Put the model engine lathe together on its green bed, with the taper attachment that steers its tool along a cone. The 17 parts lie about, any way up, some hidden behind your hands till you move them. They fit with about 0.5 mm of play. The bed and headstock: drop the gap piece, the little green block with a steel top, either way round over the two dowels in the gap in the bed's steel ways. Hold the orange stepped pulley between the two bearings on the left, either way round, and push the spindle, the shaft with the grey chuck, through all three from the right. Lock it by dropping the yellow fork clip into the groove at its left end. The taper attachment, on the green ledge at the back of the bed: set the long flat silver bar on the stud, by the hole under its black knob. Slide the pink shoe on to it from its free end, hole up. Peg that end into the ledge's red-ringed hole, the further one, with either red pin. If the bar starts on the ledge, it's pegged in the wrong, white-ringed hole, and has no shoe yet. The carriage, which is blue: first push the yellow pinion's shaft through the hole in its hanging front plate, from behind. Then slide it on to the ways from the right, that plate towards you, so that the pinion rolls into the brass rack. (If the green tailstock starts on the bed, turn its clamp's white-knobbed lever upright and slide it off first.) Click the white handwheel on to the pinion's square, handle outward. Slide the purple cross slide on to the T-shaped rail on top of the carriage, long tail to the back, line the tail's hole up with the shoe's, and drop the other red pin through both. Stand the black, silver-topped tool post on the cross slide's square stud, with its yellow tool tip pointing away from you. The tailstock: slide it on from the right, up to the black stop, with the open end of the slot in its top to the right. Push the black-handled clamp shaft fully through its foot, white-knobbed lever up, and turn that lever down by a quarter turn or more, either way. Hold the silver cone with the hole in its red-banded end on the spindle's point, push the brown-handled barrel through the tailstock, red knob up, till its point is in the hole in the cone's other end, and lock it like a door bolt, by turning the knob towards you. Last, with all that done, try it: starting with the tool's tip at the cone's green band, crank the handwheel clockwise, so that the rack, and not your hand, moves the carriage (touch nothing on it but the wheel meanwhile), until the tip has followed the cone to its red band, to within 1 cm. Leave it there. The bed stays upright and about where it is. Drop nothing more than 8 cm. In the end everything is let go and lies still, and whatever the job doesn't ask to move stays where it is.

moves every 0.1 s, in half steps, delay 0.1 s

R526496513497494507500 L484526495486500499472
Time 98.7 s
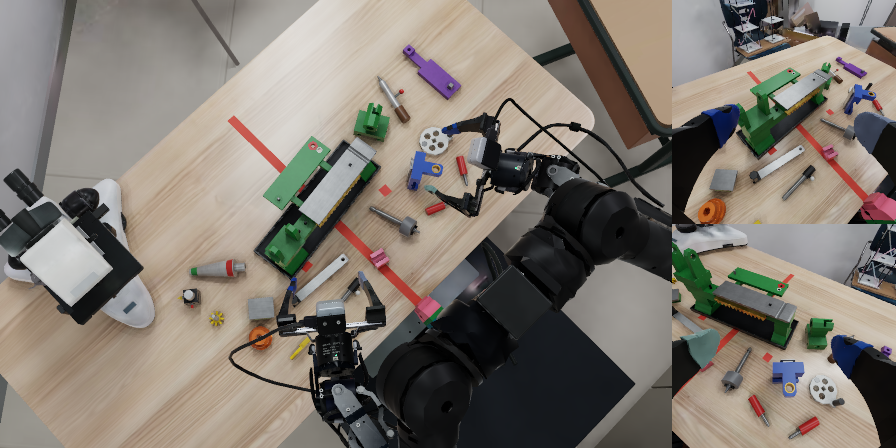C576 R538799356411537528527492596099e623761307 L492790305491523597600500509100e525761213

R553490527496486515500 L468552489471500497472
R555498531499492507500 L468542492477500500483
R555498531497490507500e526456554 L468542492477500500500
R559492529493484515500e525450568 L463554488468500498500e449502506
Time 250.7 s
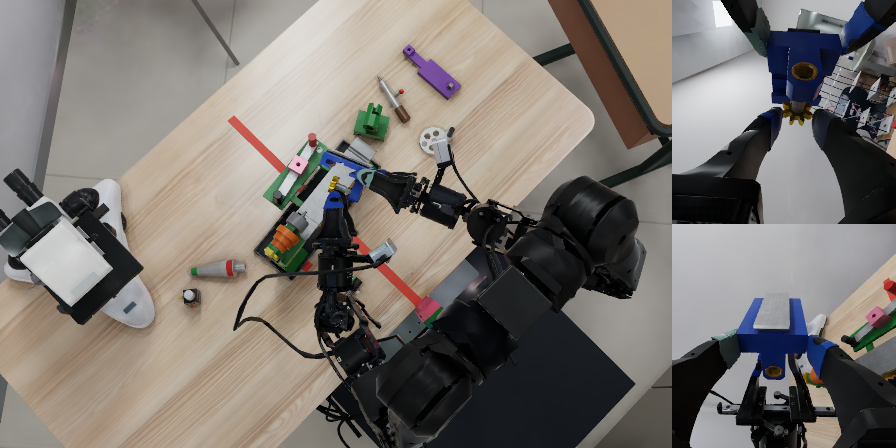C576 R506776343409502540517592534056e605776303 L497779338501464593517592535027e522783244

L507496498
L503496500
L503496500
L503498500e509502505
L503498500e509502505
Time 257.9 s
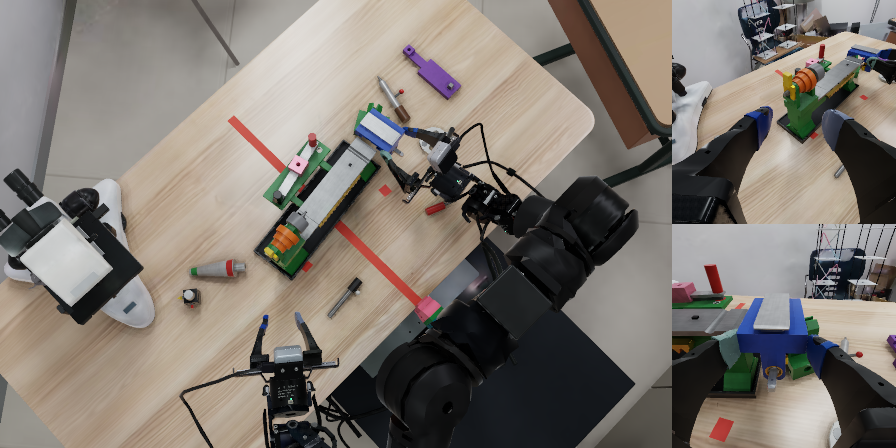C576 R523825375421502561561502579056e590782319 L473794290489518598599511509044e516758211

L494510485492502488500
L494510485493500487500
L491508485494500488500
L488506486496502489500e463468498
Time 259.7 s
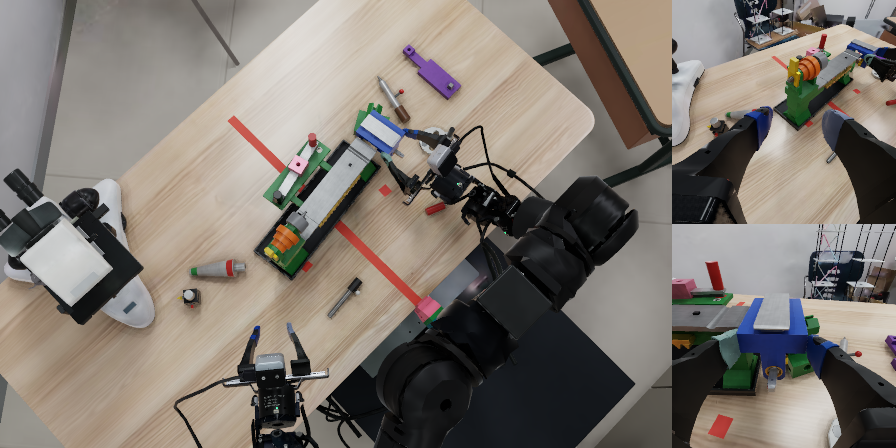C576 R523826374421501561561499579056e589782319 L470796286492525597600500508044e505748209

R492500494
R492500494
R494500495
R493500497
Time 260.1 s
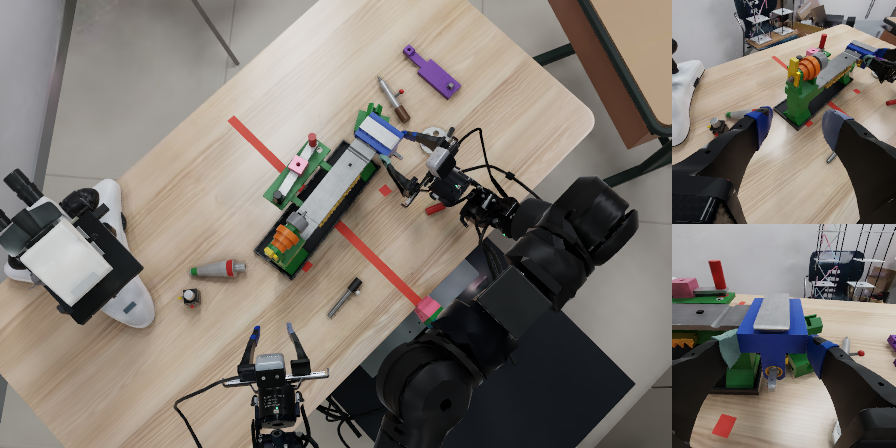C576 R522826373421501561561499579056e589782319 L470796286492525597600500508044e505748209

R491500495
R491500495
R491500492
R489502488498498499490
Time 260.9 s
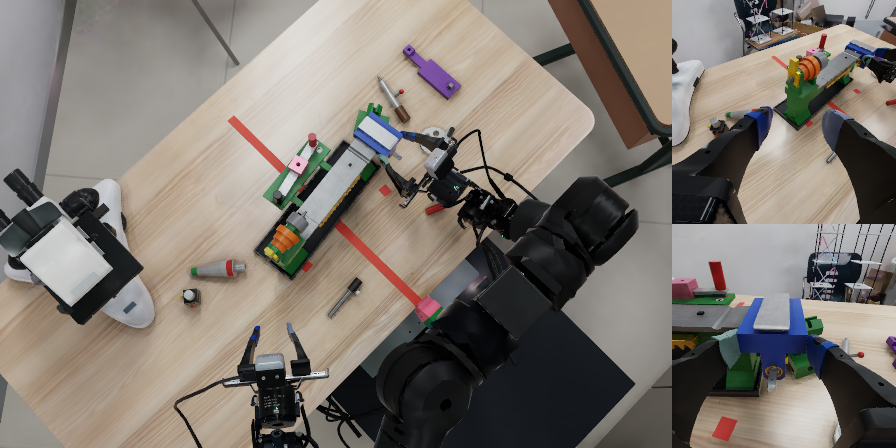C576 R522826373422501562562498578056e588782319 L470796286492525597600500508044e505748209

R493502492
R493504492
R497504495
R497504495
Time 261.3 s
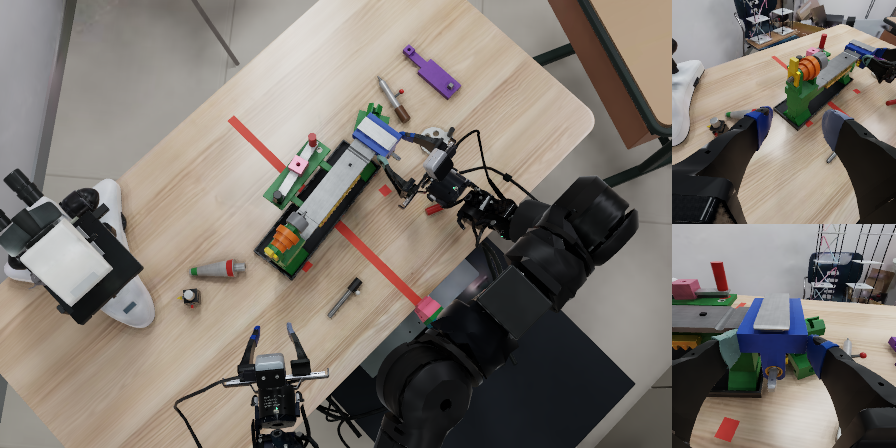C576 R521826372421501561561499579056e588782319 L470796286492525597600500508044e505748209

hold
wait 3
R497500495
R493500492499500502490
R488500483
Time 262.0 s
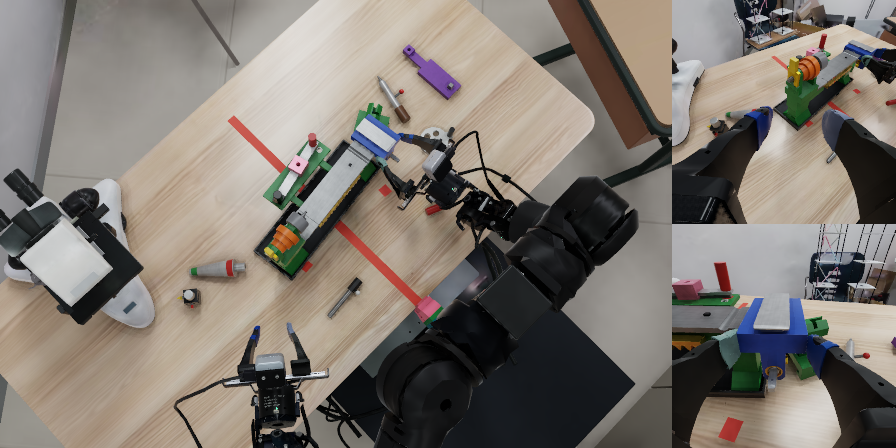C576 R520826371421500561561499579056e588783318 L470796286492525597600500508044e505748209

R485500480
R485500480
R485500480
R485500480
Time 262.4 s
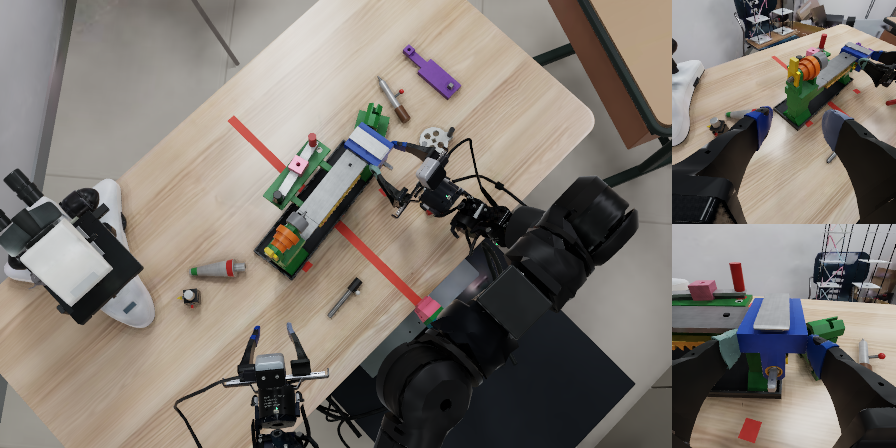C576 R517826368420500561561500580056e587783316 L470796286492525597600500508044e505748209

R485500477
R485500477
R487500482
R485500480
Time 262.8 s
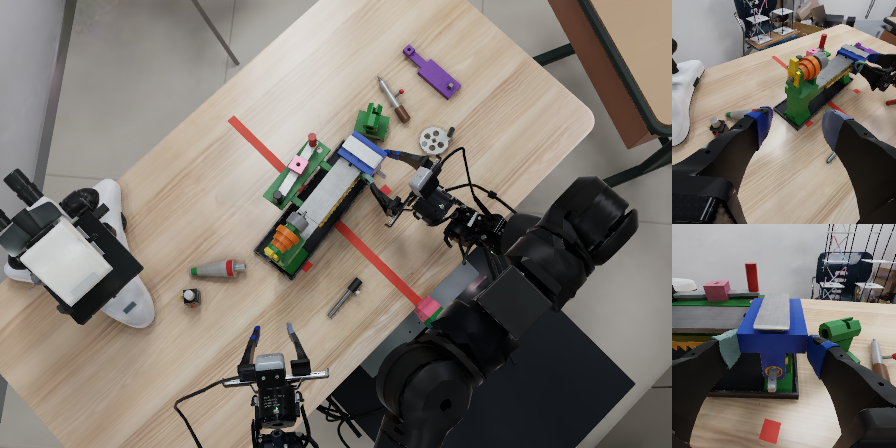C576 R514826363420500560560500580056e585783314 L470796286492525597600500508044e505748209

R486500479
R486500479
R488500480
R486500479
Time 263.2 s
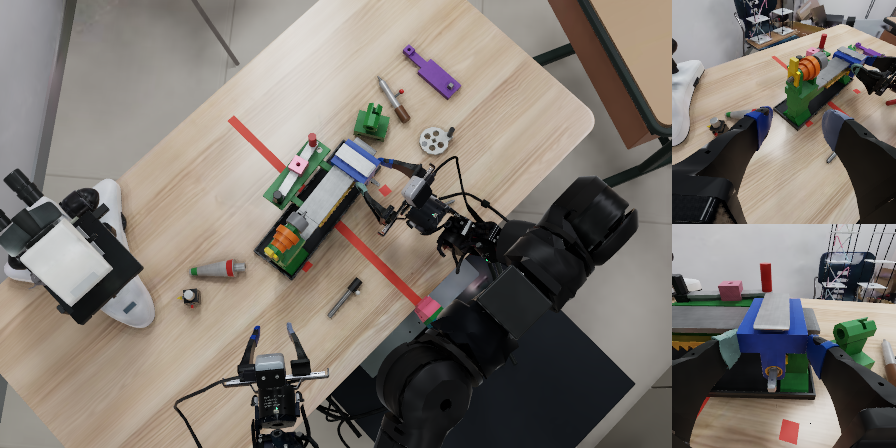C576 R510826359420500560560500580056e583784312 L470796286492525597600500508044e505748209

R486502479
R486502479
R485500480e493500502
R485500480e493500505
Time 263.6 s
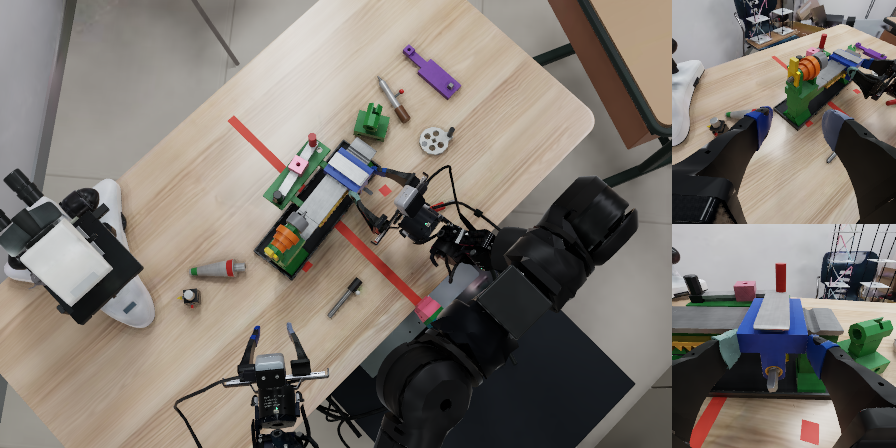C576 R507826354421501561561500579056e582784310 L470796286492525597600500508044e505748209

R483500479
R487500482
R487500482
R488500483
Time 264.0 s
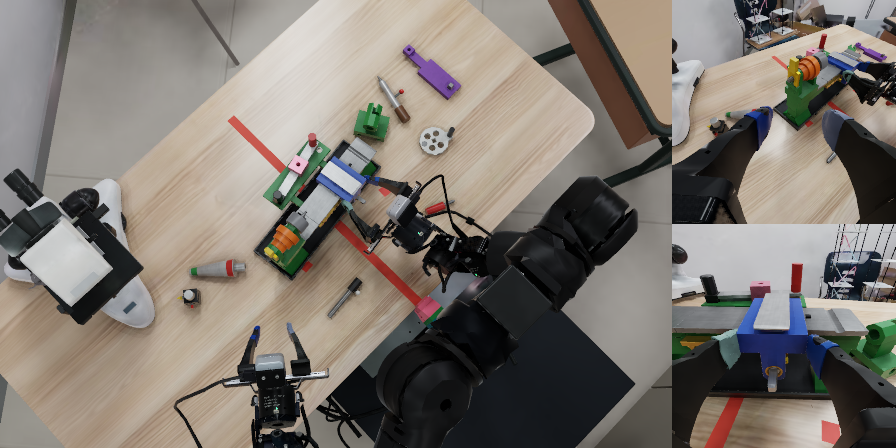C576 R503826350420501560560500580056e580784310 L470796286492525597600500508044e505748209

R490502484
R490500487
R492502488
R493502489e495500509
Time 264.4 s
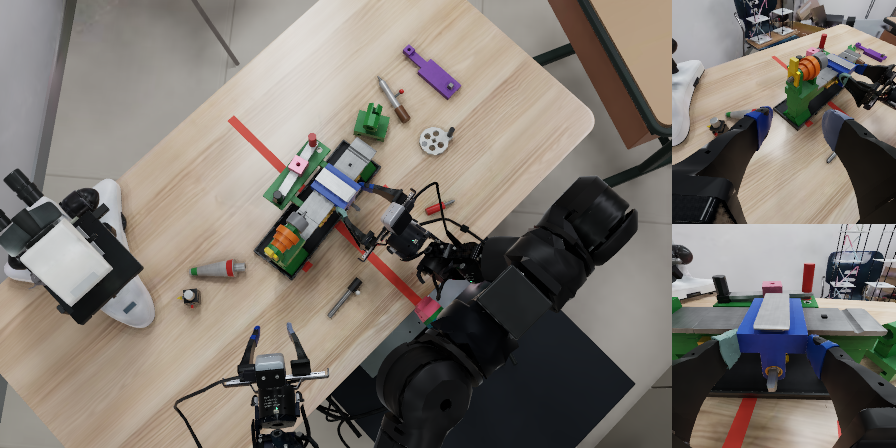C576 R501826347420500560560500580056e577784309 L470796286492525597600500508044e505748209

R493502489e495500509
R495500491
hold
R503502503
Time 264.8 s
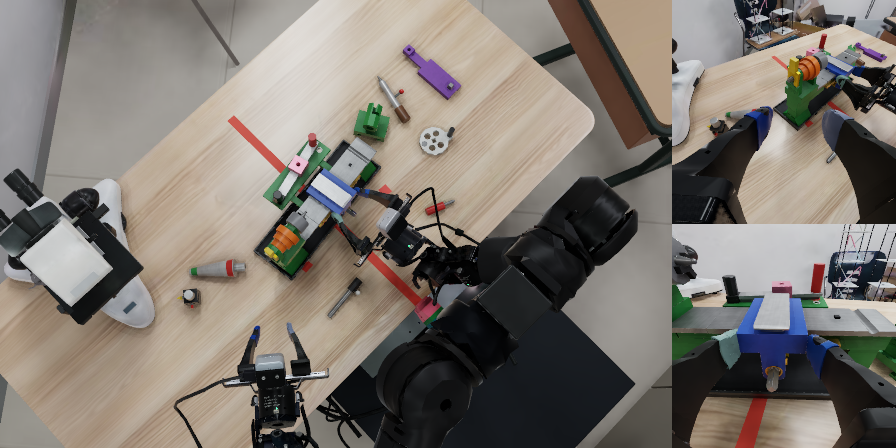C576 R499826345420501560560500580056e576784310 L470796286492525597600500508044e505748209

R503502503
R503502503
R503500503
hold
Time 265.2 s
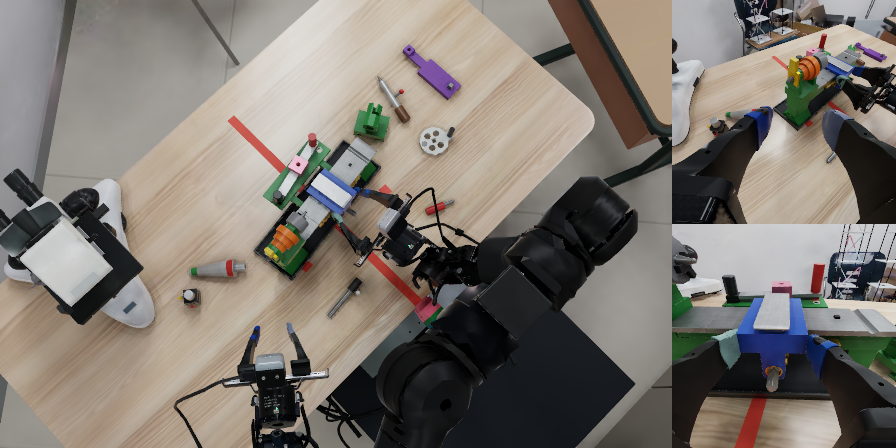C576 R500826345420500561561500580056e576784309 L470796286492525597600500508044e505748209

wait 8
R500500500500500500518
R500502500500500500518
R499500502500500500513
R497498503
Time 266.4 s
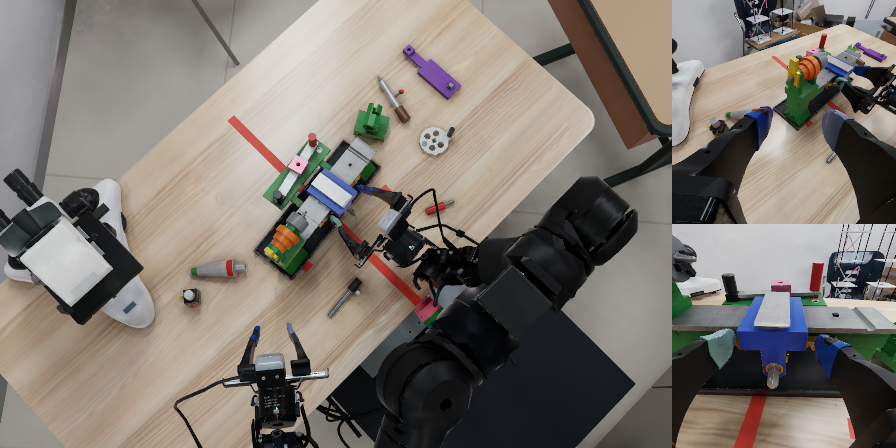C576 R500826345420501561561500580072e577784309 L470796286492525597600500508044e505748209

R507498495
R518498487
R517500488
R517502488
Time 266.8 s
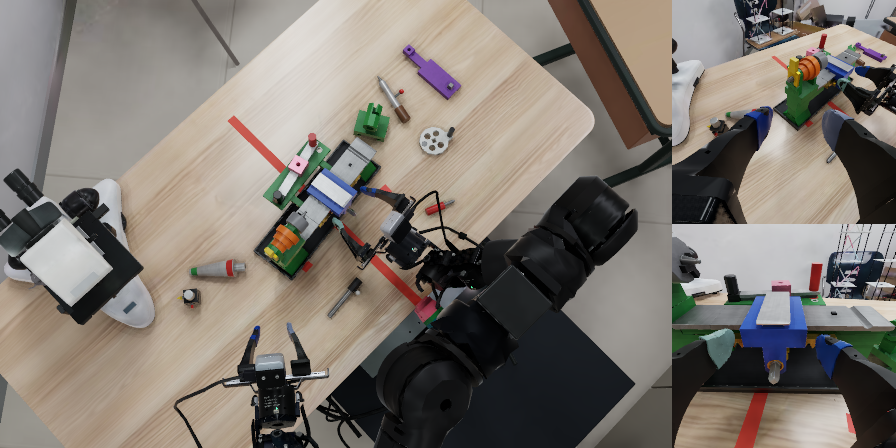C576 R502826344421501561561501579073e578784308 L470796286492525597600500508044e505748209

R514498488
R514498488e515500507
R513500490e514500508
R510498490
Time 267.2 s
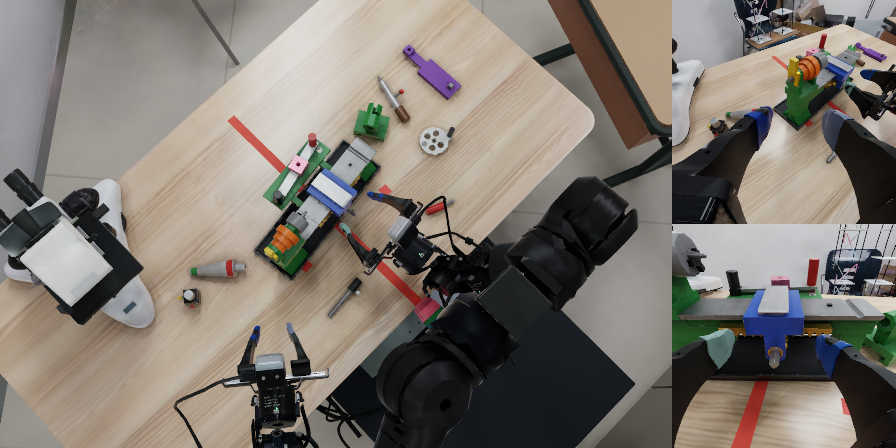C576 R505826341421501561561501579073e581784308 L470796286492525597600500508044e505748209

R512496492
R513498490
R511500493
R504498498
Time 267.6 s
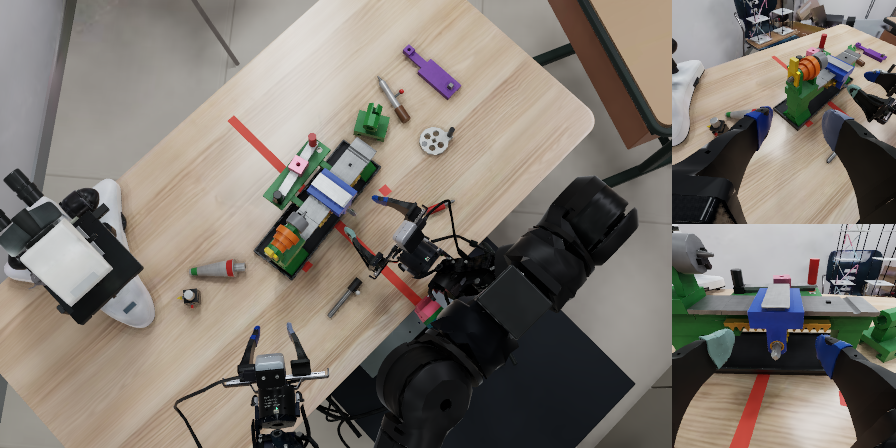C576 R507826339420501561561500580073e583784308 L470796286492525597600500508044e505748209

hold
hold
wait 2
R507494508503494484493
R512490514504490470493
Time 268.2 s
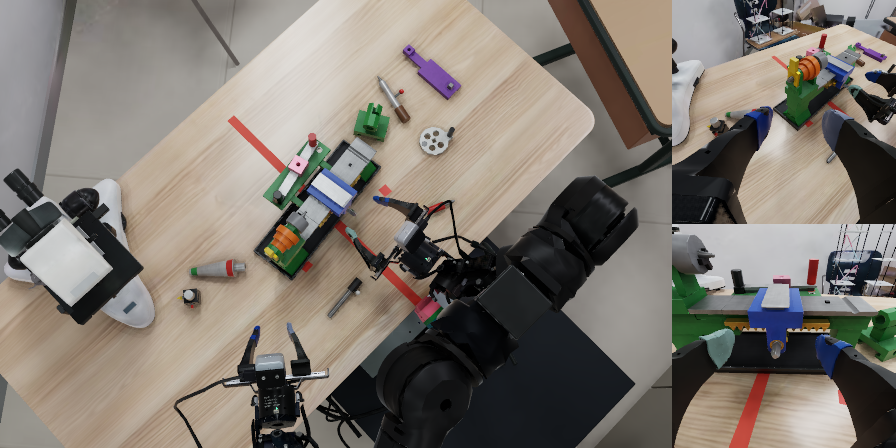C576 R507826340420505560560498580070e587783310 L470796286492525597600500508044e505748209

R519486521506488467500
R522490520505486465500
R521492522505486465500
R521492522506486467500e541480525
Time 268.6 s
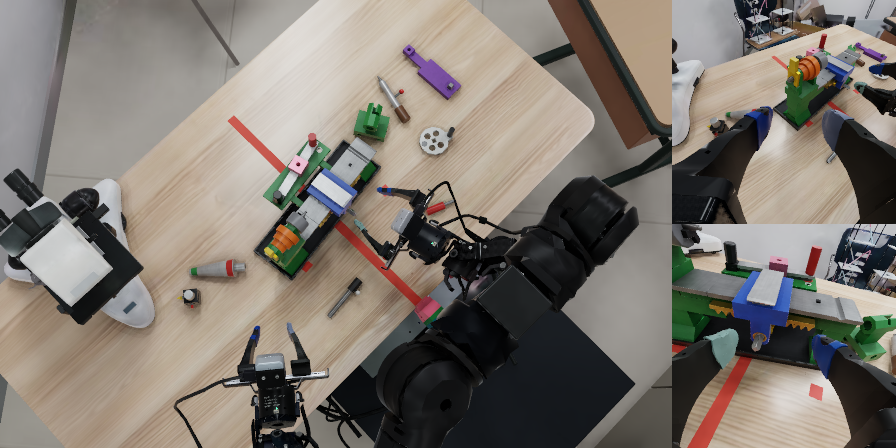C576 R511825344419525553550481585066e597780317 L470796286492525597600500508044e505748209

R520494523506486467500e535482518
R523496529503490464500
R523496529506490464500
R519494528508488465500
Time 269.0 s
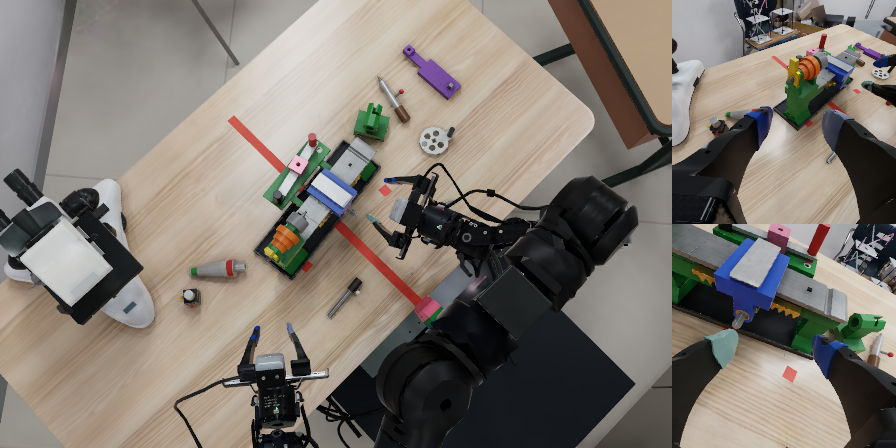C576 R515826347423542548537469588066e603777322 L470796286492525597600500508044e505748209

R516494525506486467500
R514494527506486467500e507486529
R516494528508486465500e502488527
R517494529506490467500
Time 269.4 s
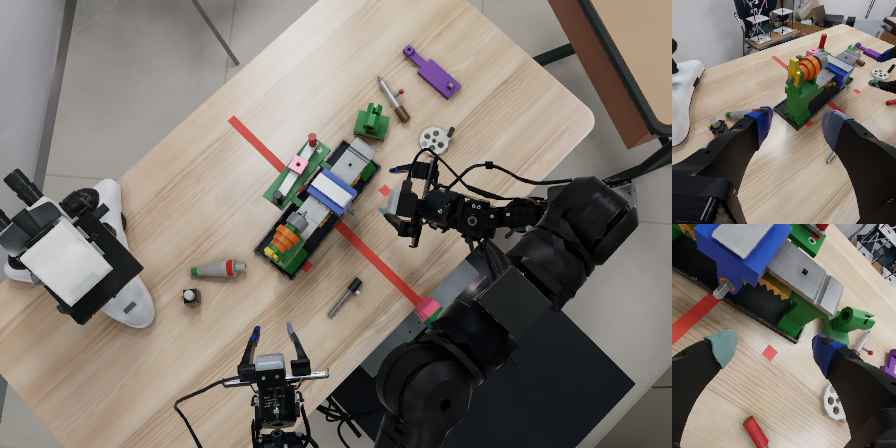C576 R520827352434563541517459590066e605773330 L470796286492525597600500508044e505748209

R515494533506488467500
R513494531508488465500
R515494533508488465500
R514496527505488465500
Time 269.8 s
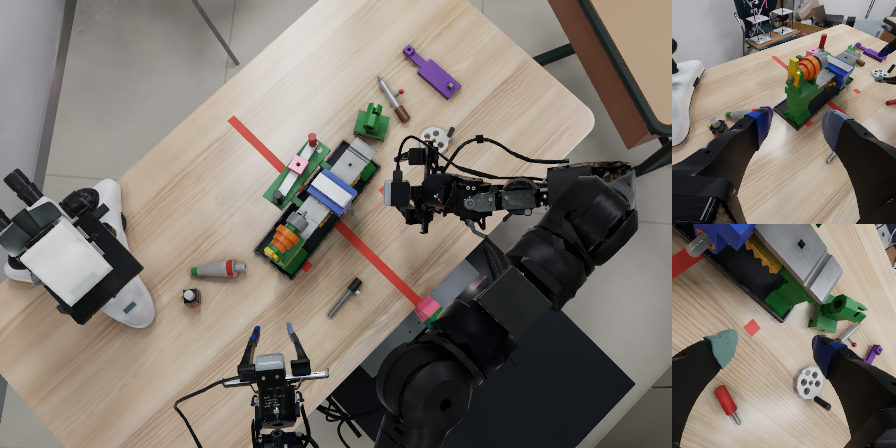C576 R524827357447575539500454589066e604772335 L470796286492525597600500508044e505748209

R516498528505488465500
R513498528506488467500
R515500530506488467500
R516502531505488465500
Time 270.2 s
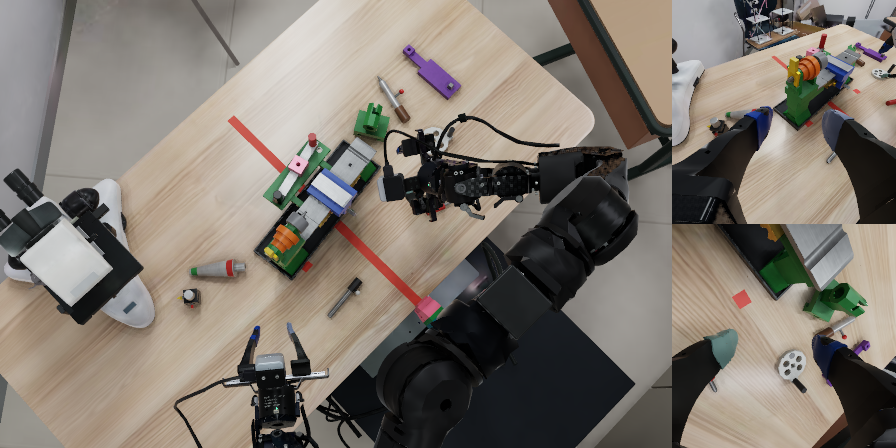C576 R529827362466586537478454586066e599770340 L470796286492525597600500508044e505748209

R517504529505490465500
R516504528506490464500
R516504528504488463500
R514504527503488464500
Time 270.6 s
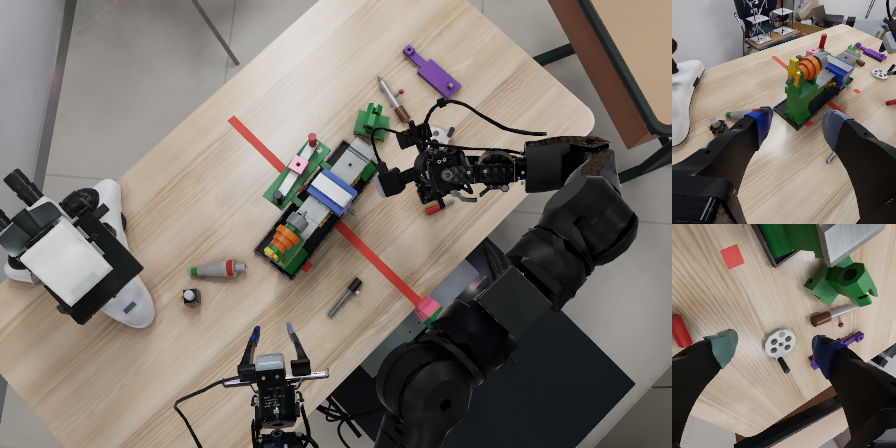C576 R533829366487592538459460582066e593770344 L470796286492525597600500508044e505748209

R513506528505490465500
R513508526505490465500
R514508524503490464500
R514508524503488464500
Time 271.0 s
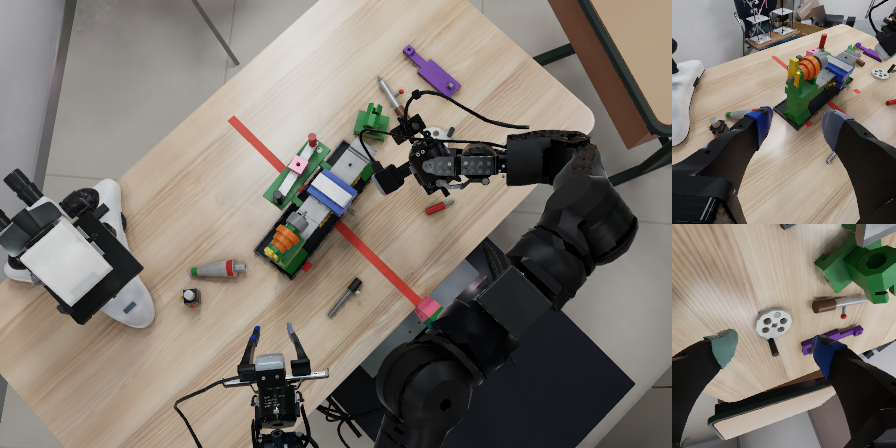C576 R537830371508591540443471577066e586770346 L470796286492525597600500508044e505748209

R514510524505488465500e455486521
R514512524503490464500e451484522
R507502521505492478500
R503502518505494481500
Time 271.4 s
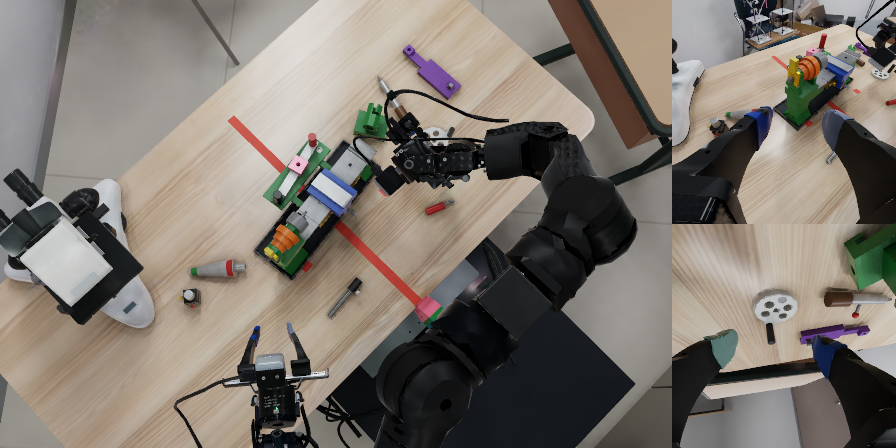C576 R541833375524587543433483572066e579769349 L470796286492525597600500508044e505748209

R507508513503492477500
R507510513503494477500e462490506
R501506508503496487500e474488510
R498504512504496488500
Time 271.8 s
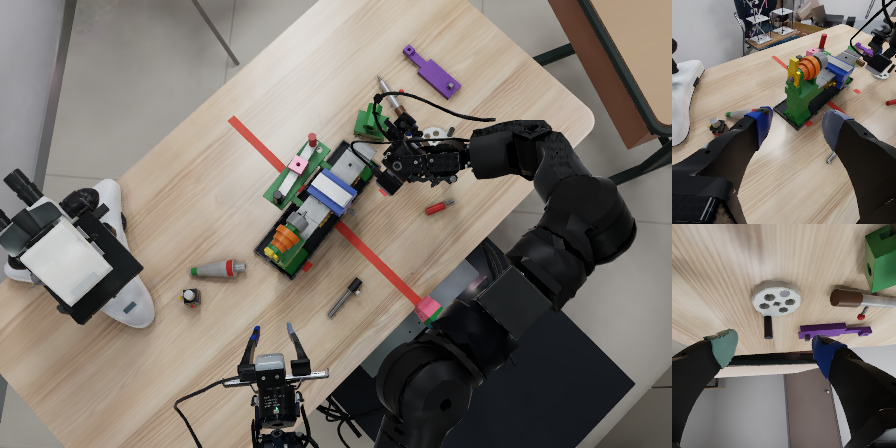C576 R542834377534582546428492569066e573768349 L470796286492525597600500508044e505748209

R499508507503496484500
R501512506502494481500
R499512504502494481500
R499506504502496488500
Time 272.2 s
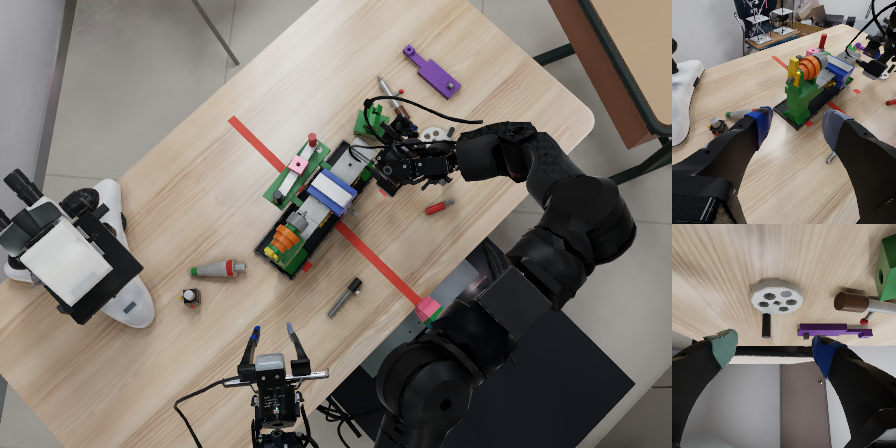C576 R543836378541578547426498567066e569768348 L470796286492525597600500508044e505748209

R496500502
R496498505
R497498503
R497498503
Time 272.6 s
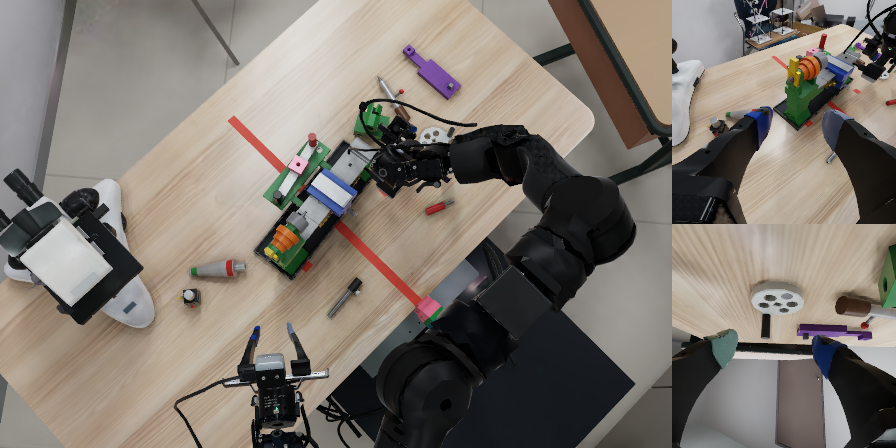C576 R543837378543577548425501566066e566769347 L470796286492525597600500508044e505748209

R497498503
hold
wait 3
R505516504
R511530509
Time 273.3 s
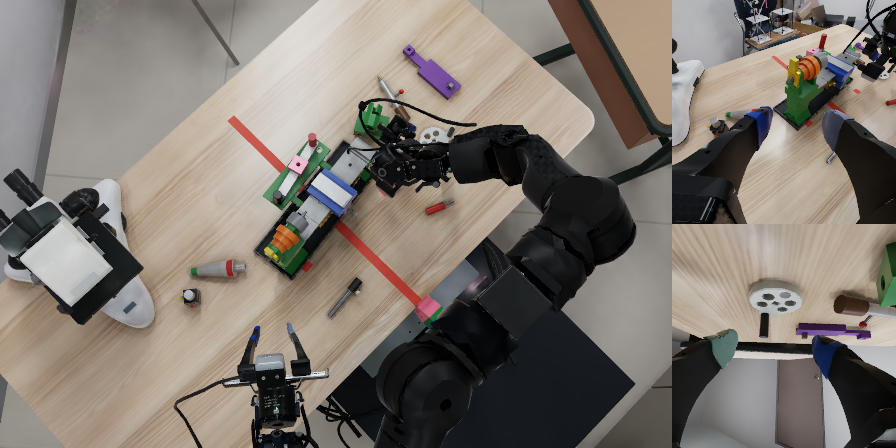C576 R543838379542577548424500566066e566769347 L470796286492525597600500508044e505748209

R518534509497502500500
R517532508
R513522506
R509518505
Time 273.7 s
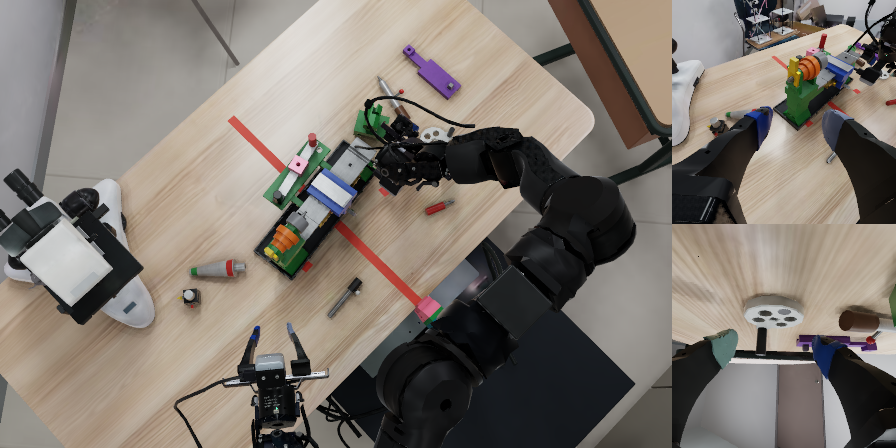C576 R545843381542577547425501566066e564769345 L470796286492525597600500508044e505748209

R509516505e497512485
R509514505e498512483
R511518499
R508518499
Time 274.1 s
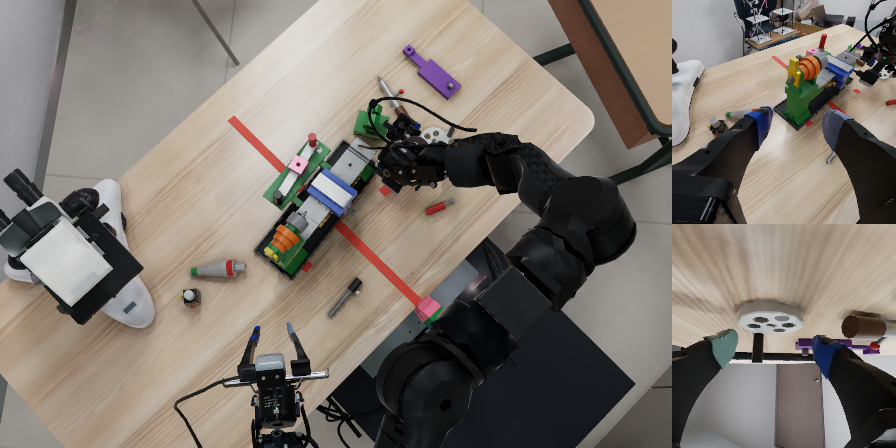C576 R546846382542577548425500566066e563771343 L470796286492525597600500508044e505748209

R509514502
R507510503
R503506503500500500480
R502502501500500500480
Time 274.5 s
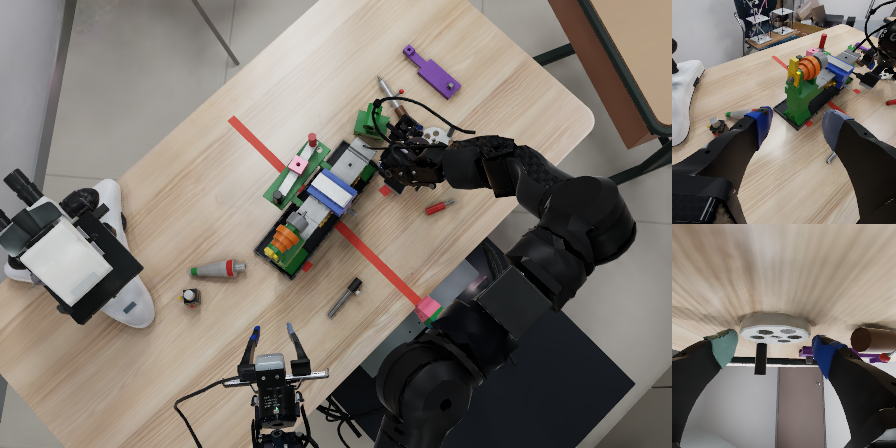C576 R548848383543577547425501566062e562771343 L470796286492525597600500508044e505748209

R498502499500500500489
R498502499500500500490
R500502497500500500490
R500502497
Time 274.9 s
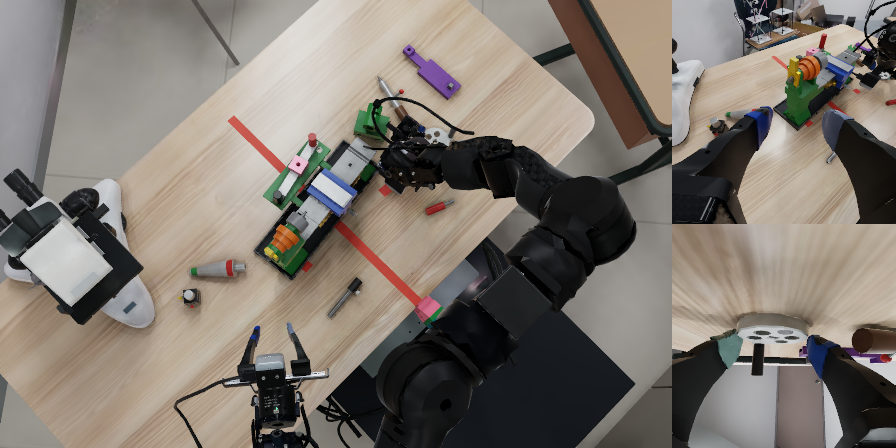C576 R548848383543577548425501566057e563771343 L470796286492525597600500508044e505748209

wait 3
R500476497499502504490
R501452493499506507490
R505458484496514517490
R506474474494520523490
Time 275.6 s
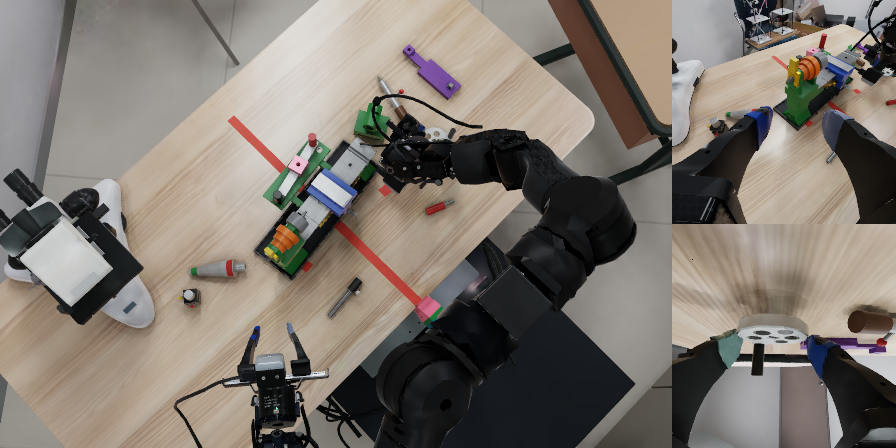C576 R547842381540580545428497569057e569770346 L470796286492525597600500508044e505748209

R505484465493522528490
R503486464492522529490
R502486463492524529490
R500486464493524528490e541486513
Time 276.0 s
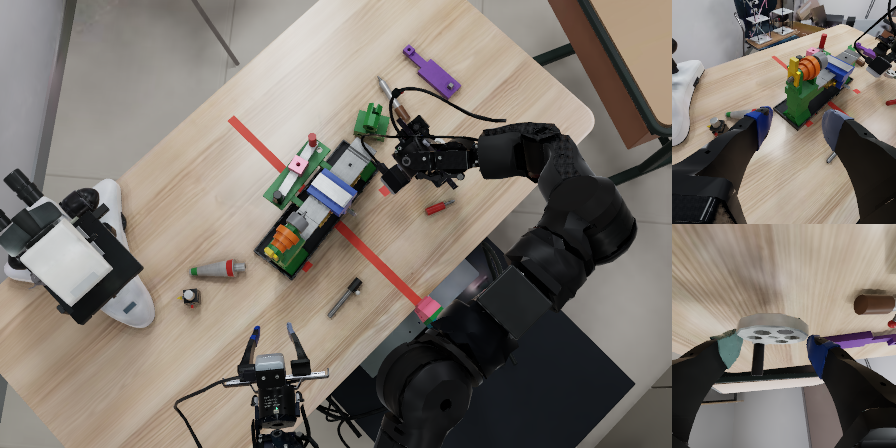C576 R546839373528590534442487581057e580769349 L470796286492525597600500508044e505748209

R496488463492524527490e538484513
R496486466493522525490
R491486467493522528490
R490490461492522529490
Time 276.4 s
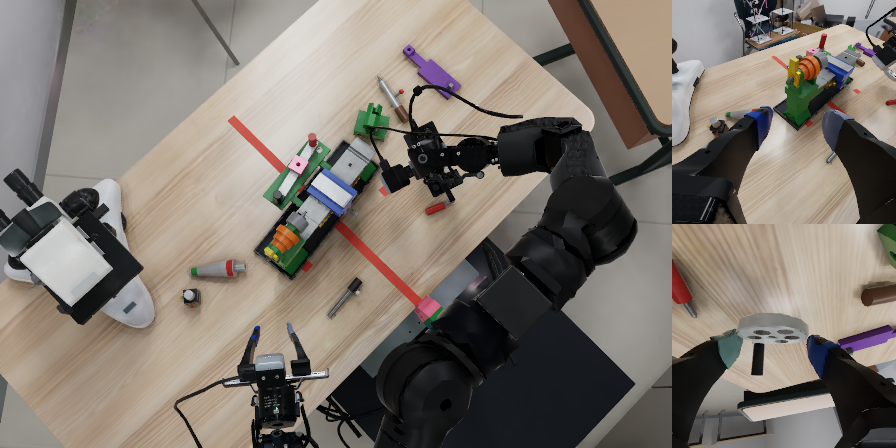C576 R544837366515596526460482590057e587767349 L470796286492525597600500508044e505748209

R489492463492522529490
R487492462492524529490
R486494463492524527490
R483494463492522527490
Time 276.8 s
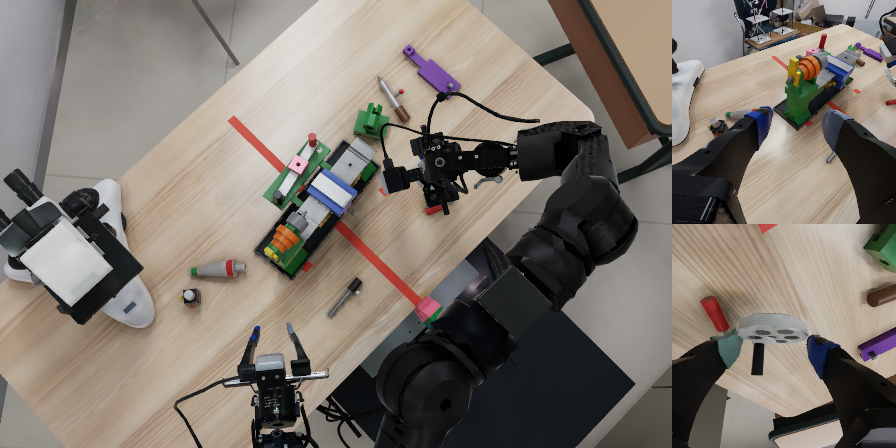C576 R541835359498598520480480596057e593767347 L470796286492525597600500508044e505748209

R480494464492522529490
R480494464490524528490
R481498467490524528490
R477498468490522528490
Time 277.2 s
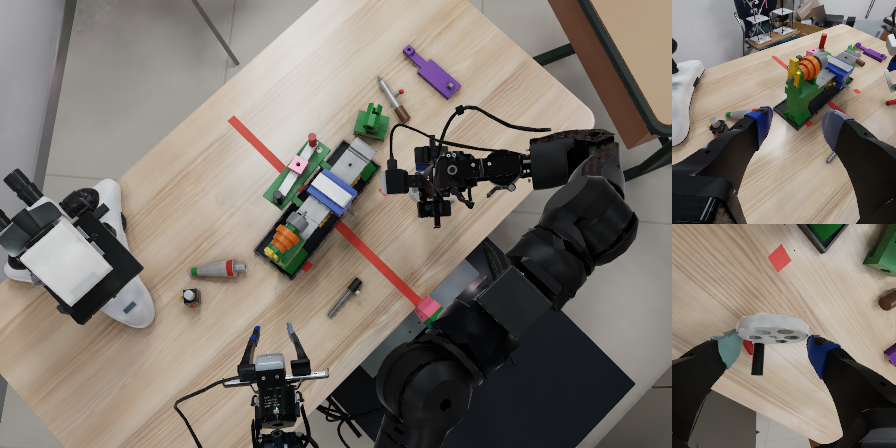C576 R535834353479596516501483599057e598768344 L470796286492525597600500508044e505748209

R478498467492522527490
R475498467490524528490
R472500467490524528490
R469502468490524528490
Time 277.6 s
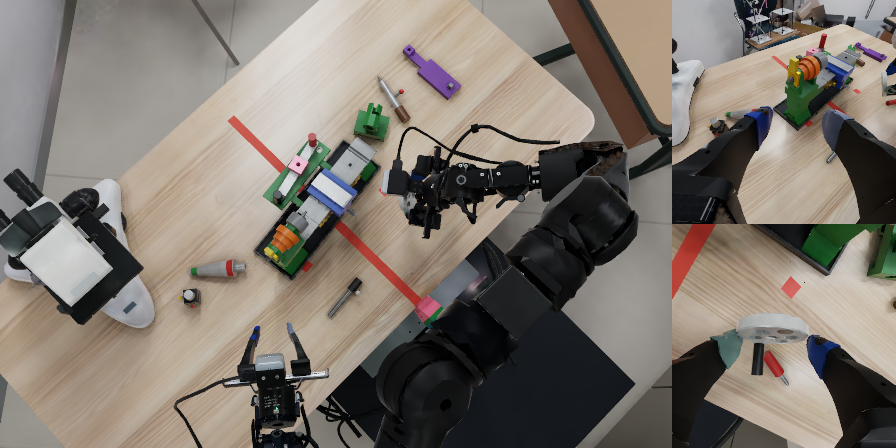C576 R530834348463591517520490597057e601770340 L470796286492525597600500508044e505748209

R468502469490522528490
R468502469489522530490
R470504473490524528490
R470508476489524527490
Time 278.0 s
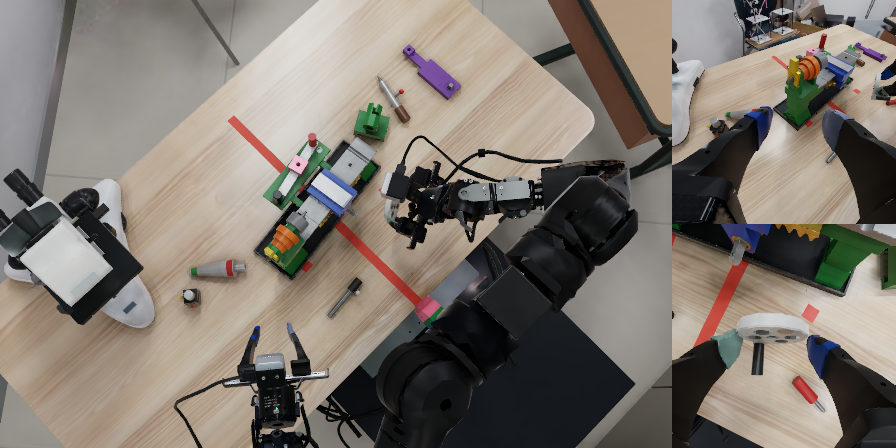C576 R523833343446582519536502593057e602773333 L470796286492525597600500508044e505748209

R468510477489524527490
R467510481489524527490e491524444
R483510486493514515490
R486510489493514512490
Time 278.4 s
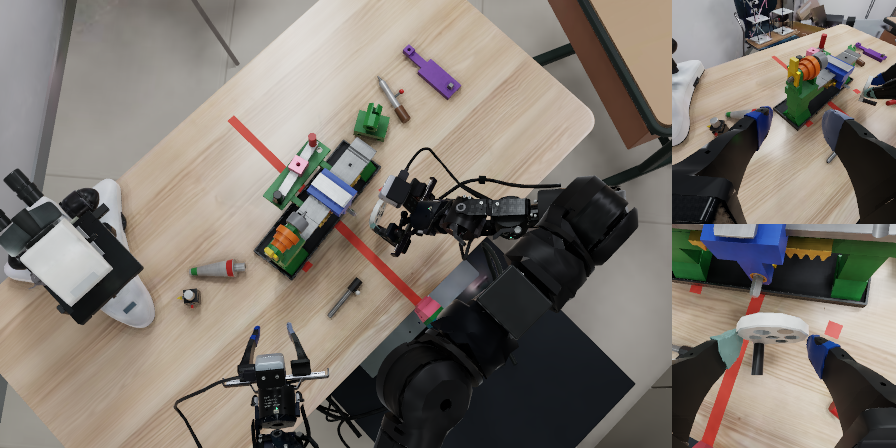C576 R516834339436573523548515586057e601777325 L470796286492525597600500508044e505748209

R479506494495516516490
R478508490493516518490
R489508491495508509490
R492508494495506506490
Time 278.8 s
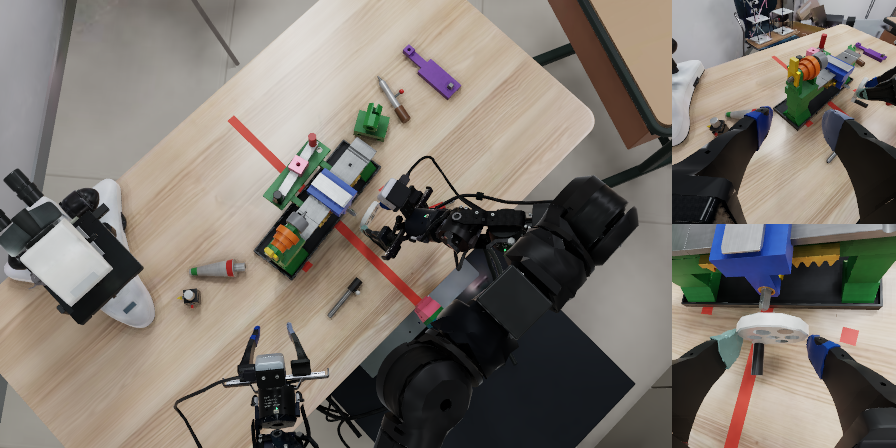C576 R513834338431567527553522582057e599779320 L470796286492525597600500508044e505748209

R488504498495508509490
R487506494494510511490
R487506494496510512490
R487508494497510510490
